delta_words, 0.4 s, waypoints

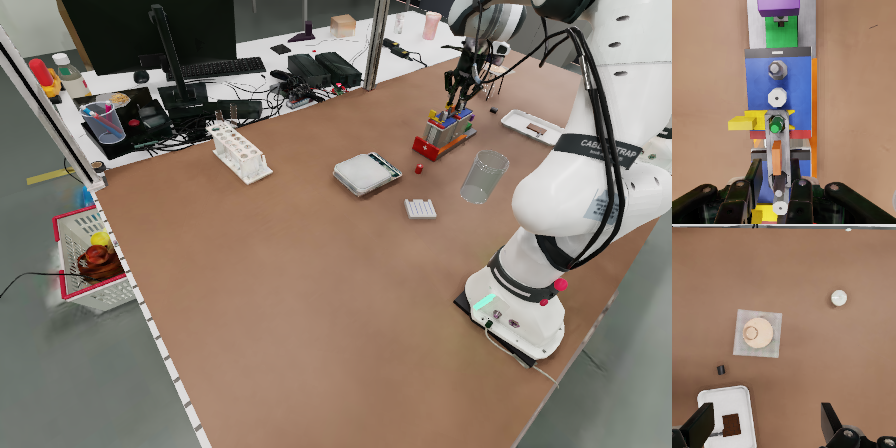R 876 189 1492, -6 99 10, 77 -2 64, 88. L 449 502 1026, -2 100 0, 69 1 -72, 28. Camera 672, 6 75 66, 100 -8 0

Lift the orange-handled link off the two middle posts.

L right 4 down 11 away 8 tipright 1 open 1
